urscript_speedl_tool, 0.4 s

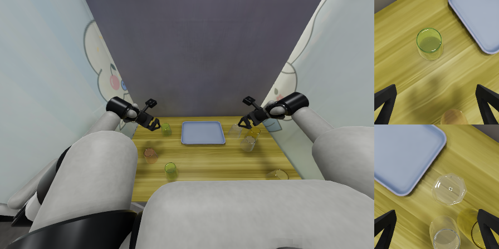R 316 440 444, -29 85 44, 82 -1 57, 89. L -204 442 441, 30 85 43, 82 0 -57, 89. Base. Camera 626, -2 72 70, 100 2 0

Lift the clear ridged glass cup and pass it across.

speedl(in_tool([-0.005, -0.008, 0.031, 0.08, -0.04, -0.05]), a=5) # right
rq_move(2) # right
speedl(in_tool([0.000, 0.000, 0.000, 0.00, 0.00, 0.00]), a=5) # left
rq_move(2) # left
set_base([0.006, 0.000, 0.000])
